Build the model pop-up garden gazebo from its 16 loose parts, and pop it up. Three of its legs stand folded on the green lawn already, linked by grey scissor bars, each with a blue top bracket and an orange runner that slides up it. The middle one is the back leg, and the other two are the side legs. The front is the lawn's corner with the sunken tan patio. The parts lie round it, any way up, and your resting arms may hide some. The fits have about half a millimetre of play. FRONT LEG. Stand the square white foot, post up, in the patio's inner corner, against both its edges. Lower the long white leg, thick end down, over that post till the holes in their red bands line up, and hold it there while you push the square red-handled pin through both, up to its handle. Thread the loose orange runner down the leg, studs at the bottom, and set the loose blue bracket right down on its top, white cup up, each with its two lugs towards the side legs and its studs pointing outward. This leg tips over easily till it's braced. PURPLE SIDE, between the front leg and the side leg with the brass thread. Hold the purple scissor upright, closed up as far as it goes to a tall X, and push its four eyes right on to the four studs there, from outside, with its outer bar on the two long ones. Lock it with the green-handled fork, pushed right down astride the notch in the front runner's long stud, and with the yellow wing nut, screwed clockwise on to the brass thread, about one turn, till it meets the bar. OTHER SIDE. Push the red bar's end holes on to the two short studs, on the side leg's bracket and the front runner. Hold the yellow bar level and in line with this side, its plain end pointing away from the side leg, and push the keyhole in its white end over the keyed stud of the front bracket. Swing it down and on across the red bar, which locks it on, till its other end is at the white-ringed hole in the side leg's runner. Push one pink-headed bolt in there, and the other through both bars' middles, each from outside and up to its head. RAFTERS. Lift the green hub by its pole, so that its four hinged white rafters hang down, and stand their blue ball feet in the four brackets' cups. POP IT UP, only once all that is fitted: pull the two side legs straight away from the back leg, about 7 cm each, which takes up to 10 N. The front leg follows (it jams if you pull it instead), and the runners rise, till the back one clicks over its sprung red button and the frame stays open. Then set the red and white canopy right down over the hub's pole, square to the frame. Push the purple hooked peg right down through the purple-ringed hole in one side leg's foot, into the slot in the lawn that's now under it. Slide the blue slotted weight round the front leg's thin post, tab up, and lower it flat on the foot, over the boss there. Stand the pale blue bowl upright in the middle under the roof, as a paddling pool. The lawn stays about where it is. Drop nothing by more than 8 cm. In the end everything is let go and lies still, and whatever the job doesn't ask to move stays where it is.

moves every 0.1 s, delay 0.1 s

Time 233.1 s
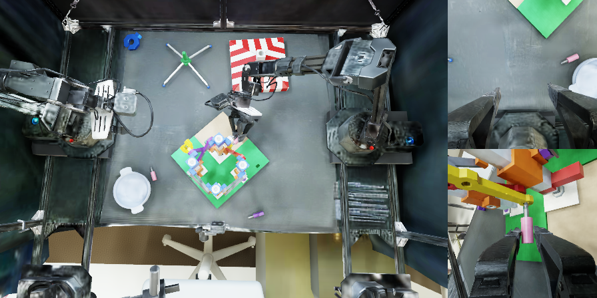C578 R508711299481552417454570555013 L431680309537593500498500400056

hold
R502500501
R503500503
R504500503
R506501503
R508502505
R511503505498500500490
R509502504
R506501503
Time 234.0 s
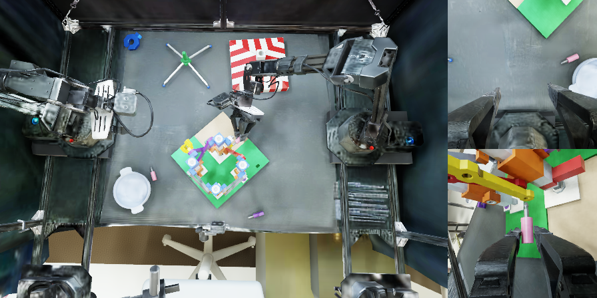C578 R510712300481552417453570554013 L431680309537593500498500400056

R503501501
R503501500
R502501501
R502501501
hold
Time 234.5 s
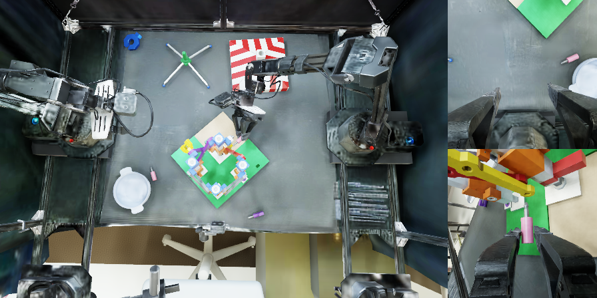C578 R511712300481551416453571553013 L431680309537593500498500400056

hold
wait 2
R498500499502498498490
R497500498503496497490
R494500498503496497490
R493501496503495497490
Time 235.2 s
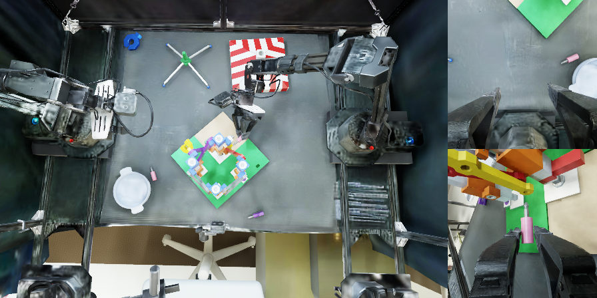C578 R511712301483553417454571554013 L431680309537593500498500400056

R495502495502496497490
R497504496501497498490
R498505497
R498505498
R499505497
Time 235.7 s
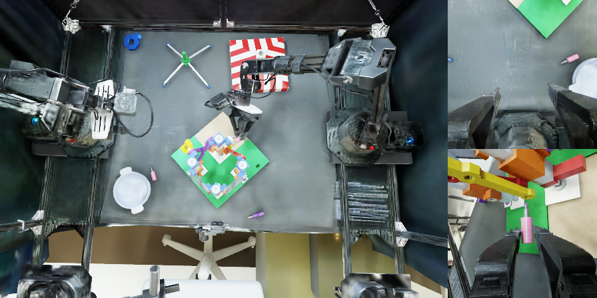C578 R510711300486555417453570554013 L431680309537593500498500400056

R499504498
R498503498
R499501499
R500502499
hold
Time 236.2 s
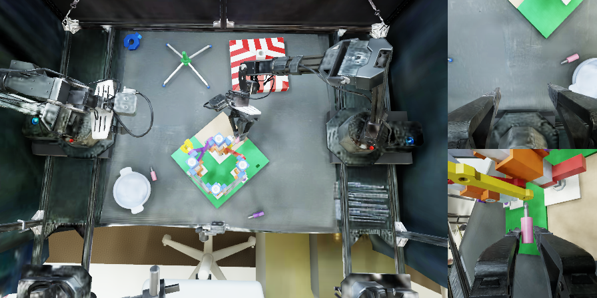C578 R509712300488555417453571554013 L431680309537593500498500400056

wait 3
R499500499
R498500498
R498500497
R497500497
R496500497
R496499498
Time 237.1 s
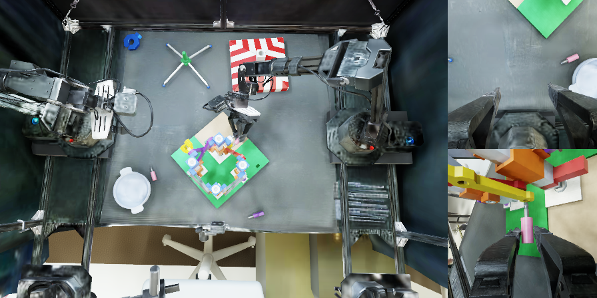C578 R509712299488555417453571553014 L431680309537593500498500400056

R497500497
R496500498
R495500497
R493499496
R494500496
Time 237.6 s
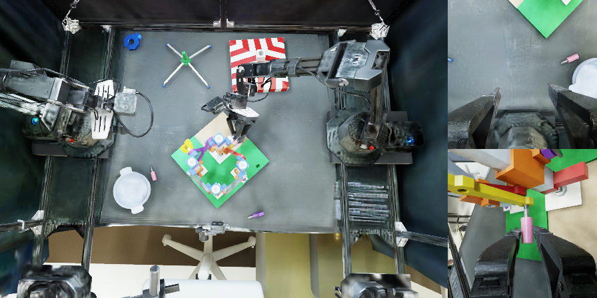C578 R508712298488555417454571553014 L431680309537593500498500400056

R496500497
R498500499
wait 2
R502500497
R506500495
R510500493
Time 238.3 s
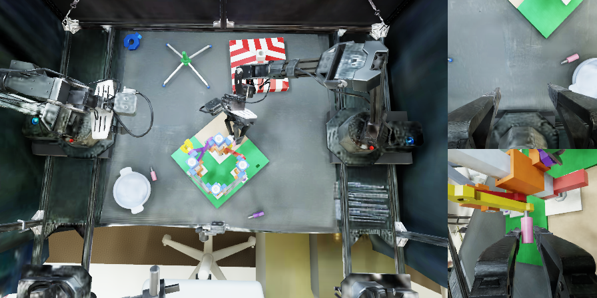C578 R507712297488555417454571553014 L431680309537593500498500400056

R512499493
R513498493
R513498493
R513498493
R513498492
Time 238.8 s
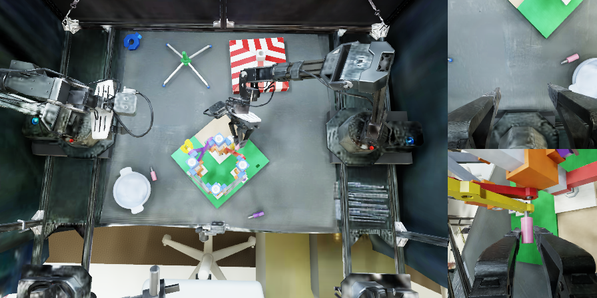C578 R510712294487554417454571553014 L431680309537593500498500400056

R512497492
R512497492
R512497492
R512497491
R511496492
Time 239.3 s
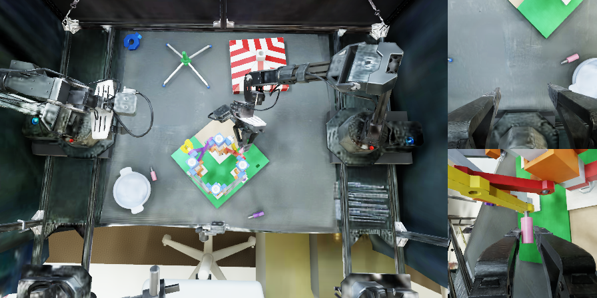C578 R513711291487554417455571554014 L431680309537593500498500400056

R511496493
R510497494
R509496494
R509496493
R509496493
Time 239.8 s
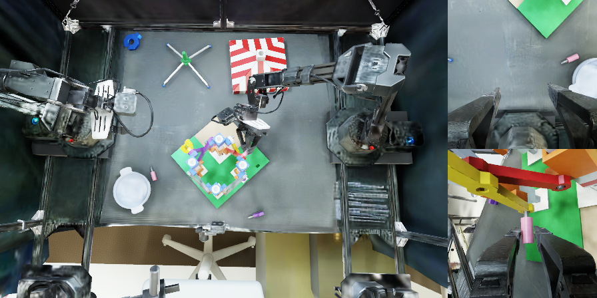C578 R516710288487555417455571554014 L431680309537593500498500400056

R507497495
R505498498
R504498499
R505499498
R504499499
R504498499
